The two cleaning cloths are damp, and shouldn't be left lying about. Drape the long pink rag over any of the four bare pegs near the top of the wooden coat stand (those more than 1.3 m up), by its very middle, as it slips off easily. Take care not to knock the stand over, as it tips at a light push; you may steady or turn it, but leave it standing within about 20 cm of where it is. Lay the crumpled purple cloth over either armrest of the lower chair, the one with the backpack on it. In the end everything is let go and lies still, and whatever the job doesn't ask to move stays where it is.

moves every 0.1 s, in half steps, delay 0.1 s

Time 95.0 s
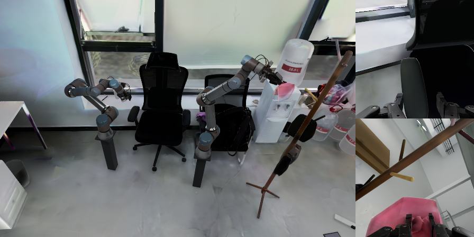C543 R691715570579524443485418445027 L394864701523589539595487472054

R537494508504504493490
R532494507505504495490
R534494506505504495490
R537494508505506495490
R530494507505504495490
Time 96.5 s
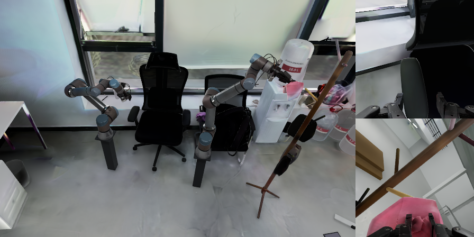C543 R707713572576523440476423441027 L394864701523589539595487472054

R538496503494504510490
R531496503494502510490
R535496502491502512490
R537496501489502513490
R531498501490502511490
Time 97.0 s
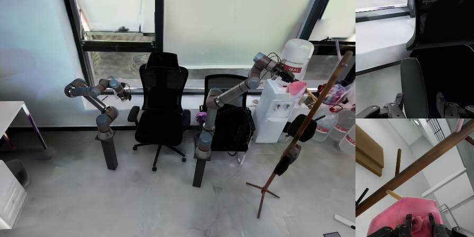C543 R712712573575524438479420444027 L394864701523589539595487472054

R535496500489502513490
R537496499489502513490
R533496498491502512490
R535498500489502513490
R539498499489502513490
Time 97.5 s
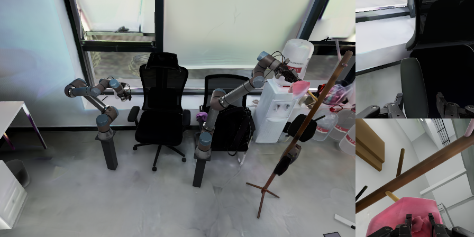C543 R717712573572525436484416449027 L394864701523589539595487472054

R533500500491502512490
R535502500487502513490
R537504501485502514490
R531506501486502511490
R535508500484502512490
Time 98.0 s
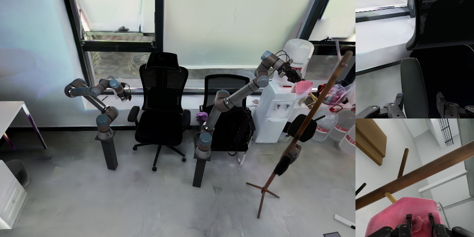C543 R723712573570526433489412454027 L394864701523589539595487472054

R537508499482502510490
R533506498484500510490
R533506500484500510490
R533508500484500510490
R531508501484500510490
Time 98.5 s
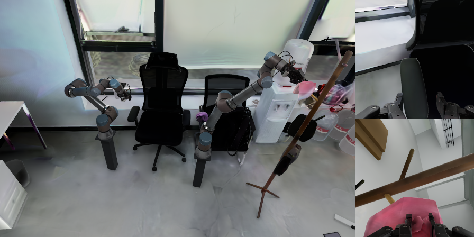C543 R727713573568524431493408461026 L394864701523589539595487472054

R531508499484500510490
R531508499484500510490
R529508499484500510490
R525508500486500510490
R520510499486500511490
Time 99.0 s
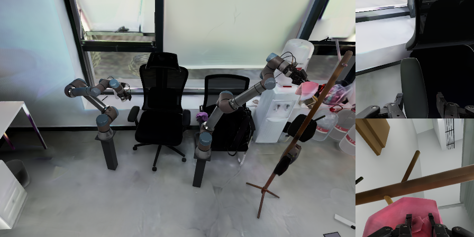C543 R732714573567522429499405470026 L394864701523589539595487472054

R518512500487500513490
R516514500489500513490
R514514499489500515490
R510512500491500512490
R510512500491500512490
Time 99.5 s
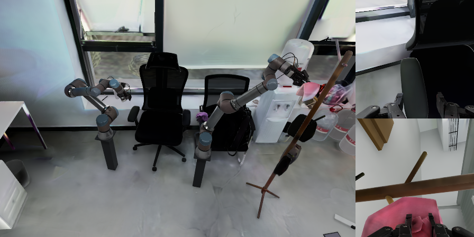C543 R735716572566522428505403476026 L394864701523589539595487472054

R508510500492500510490
R506510501494500510490
R506510501494500510490
R506510501494500510490
R506508501494498510490
